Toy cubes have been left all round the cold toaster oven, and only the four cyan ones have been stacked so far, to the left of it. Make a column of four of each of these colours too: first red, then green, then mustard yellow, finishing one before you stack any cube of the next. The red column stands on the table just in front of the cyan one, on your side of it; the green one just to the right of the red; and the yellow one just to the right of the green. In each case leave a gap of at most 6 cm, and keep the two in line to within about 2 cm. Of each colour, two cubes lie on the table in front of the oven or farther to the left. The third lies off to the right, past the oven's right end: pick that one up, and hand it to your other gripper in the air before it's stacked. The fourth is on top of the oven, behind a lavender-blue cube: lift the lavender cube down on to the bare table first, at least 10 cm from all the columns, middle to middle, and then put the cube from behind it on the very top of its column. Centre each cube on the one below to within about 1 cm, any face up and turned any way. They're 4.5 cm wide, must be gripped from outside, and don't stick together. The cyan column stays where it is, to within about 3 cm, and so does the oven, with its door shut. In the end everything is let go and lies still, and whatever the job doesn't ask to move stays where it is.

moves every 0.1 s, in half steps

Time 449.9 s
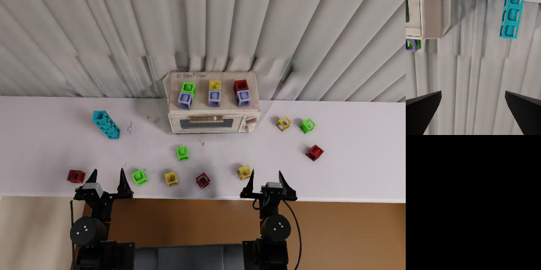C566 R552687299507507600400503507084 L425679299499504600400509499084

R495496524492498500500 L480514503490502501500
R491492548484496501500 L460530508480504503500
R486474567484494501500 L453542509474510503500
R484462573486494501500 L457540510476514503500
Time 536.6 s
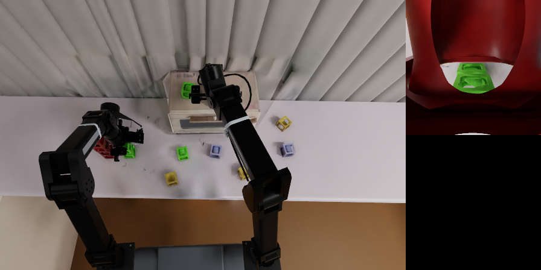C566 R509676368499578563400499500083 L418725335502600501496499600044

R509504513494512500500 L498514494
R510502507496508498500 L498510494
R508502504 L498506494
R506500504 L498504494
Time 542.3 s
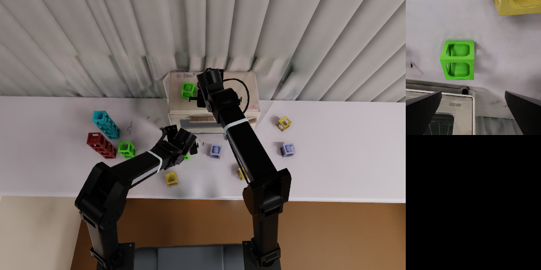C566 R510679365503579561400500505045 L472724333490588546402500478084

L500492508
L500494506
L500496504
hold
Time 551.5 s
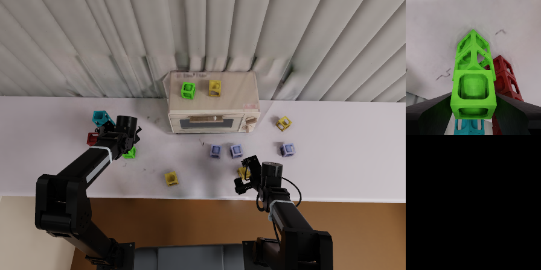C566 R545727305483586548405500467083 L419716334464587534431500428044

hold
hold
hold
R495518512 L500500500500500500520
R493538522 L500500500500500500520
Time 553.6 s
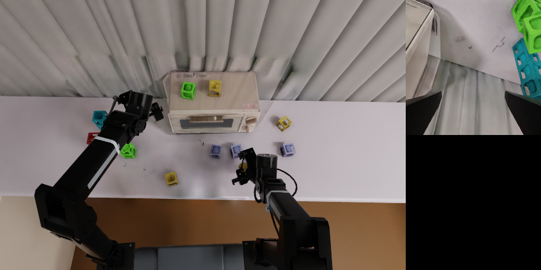C566 R543726312484586549405501467045 L443688351481581555408506460084

R500502494 L562468536506528500500
L562468536506528500500
L562470536506528502500
L562470538506526502500
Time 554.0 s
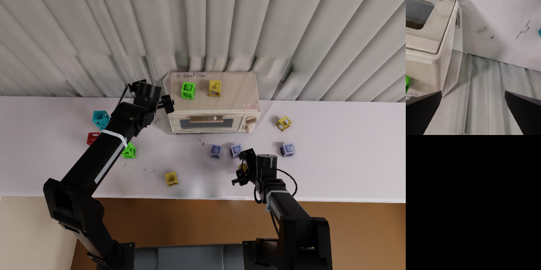C566 R543726311484586548405500467045 L454682358491578561403508475084

L564472538506526502500
L564474538504524502500
L564476536504524502500
L564480536504524502500
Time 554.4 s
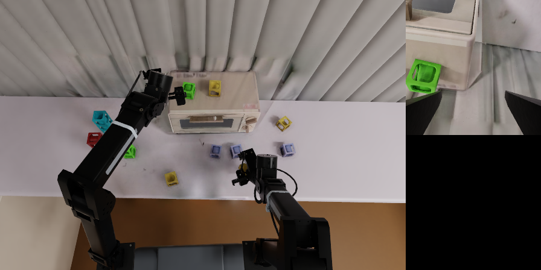C566 R543726311484586548405500467045 L465677366499576565401508489084

L560486533504522504500
L554490531504520504500
L549496527504518504500
L543498524504518504500
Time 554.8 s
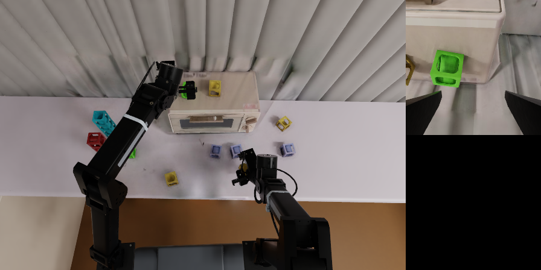C566 R543726311484586548405500468045 L475674372505574567400506500084

L539500520502518504500
L535502518502516504500
L531504516502516504500
L527506514502516504500
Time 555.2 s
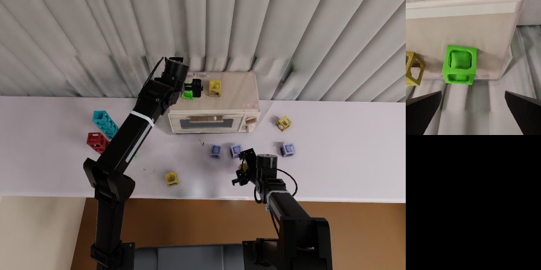C566 R543726311484586548405500468045 L480675376509573568400504509084

L520504507502510502500
L518504507502510502500
L520502509502510502500
L518504507502510502500
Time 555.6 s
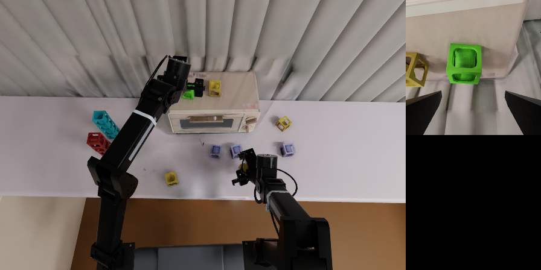C566 R543726311484586548405500468045 L482675378511572568401502513084

L516506505502510502500
L518506507502510502500
L520506509504510502500
L520506507502512502500
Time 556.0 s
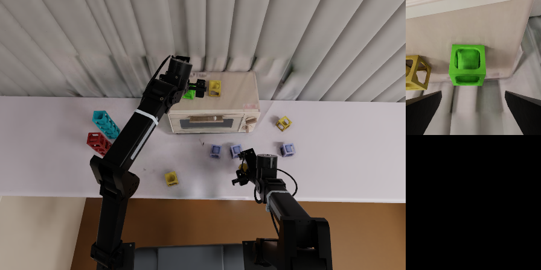C566 R543726311484586548405500468045 L484676379513572568402501518084

L516502505502508500500
L510502503
L506500500
L506500500
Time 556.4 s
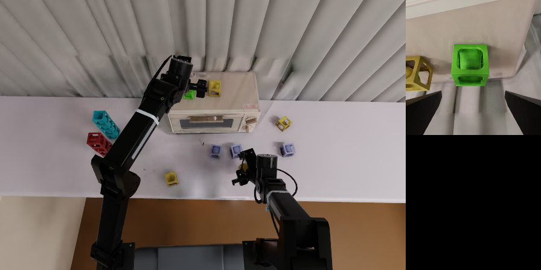C566 R543726311484586548405500468045 L484676379514572568402501519084

L506500500
L506498500
L506498500
L504498500
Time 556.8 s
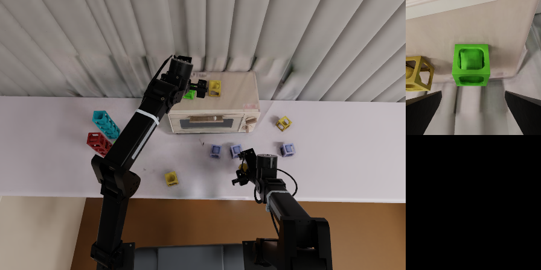C566 R543726311484586548405500468045 L485676379514571568402501520084

hold
hold
hold
L500520500
L502540500
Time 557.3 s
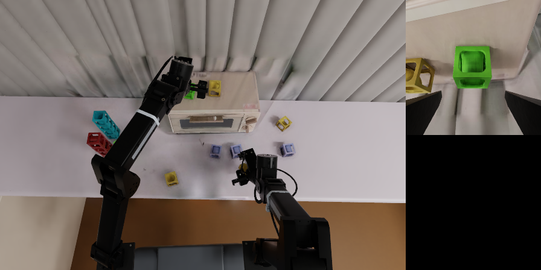C566 R543726311484586548405500468045 L485679379515572568402500520084

L500546500
L502538502
L500524504504500498460
L500518504504500498460
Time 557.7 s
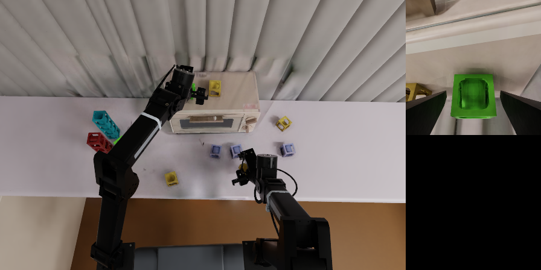C566 R543726311484586548405500468045 L485688379514572568402500521061

L500504504502500498460
L498494504502500498474
L498492502502500500481
L496496502502500500481
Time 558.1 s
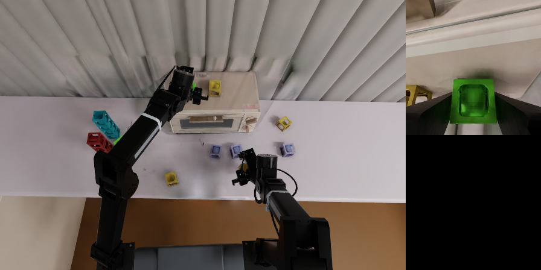C566 R543726311484586548405500468045 L486689379515572568402501521044

L496496502502500500481
L496494502
L494476494
L495462484
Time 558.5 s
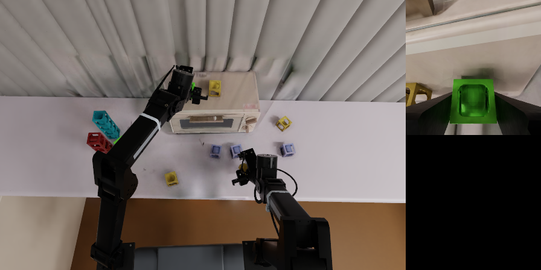C566 R543726311484586548405500468045 L485686379515571569402501521044

L495452476
L496452472
L497474480
L498492492
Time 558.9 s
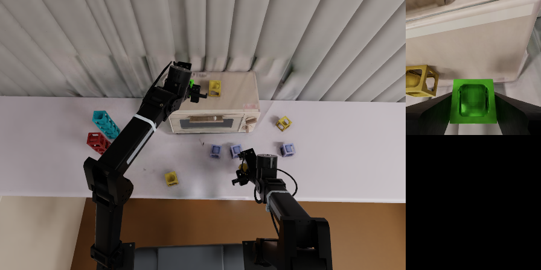C566 R543726311484586548405500468045 L485678375516570569402501522044

L498504498
L498506498
L498506498
L498506498
L500504500
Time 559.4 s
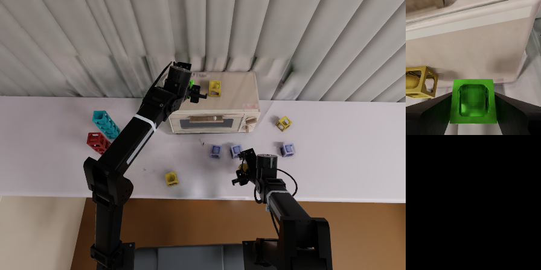C566 R543726311484586548405500468045 L484679375516571569402500522044

hold
hold
hold
hold
L479502489500496500490
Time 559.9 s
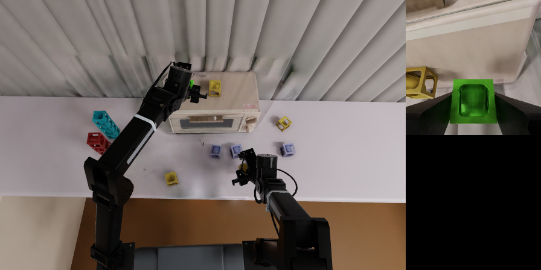C566 R543726311484586548405500468045 L484679374515571568402500521044

L459504476500492500490
L442498471502490498490
L435490474504488496490
L435494472504488496490
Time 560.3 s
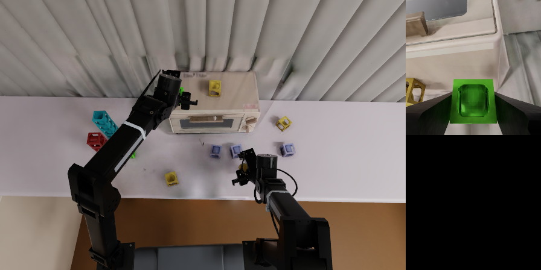C566 R543726311484586548405500468045 L476681369512572568401500517044

L438500468504488498490
L440502469504488498490
L438502470504486498490
L438502470504486498490
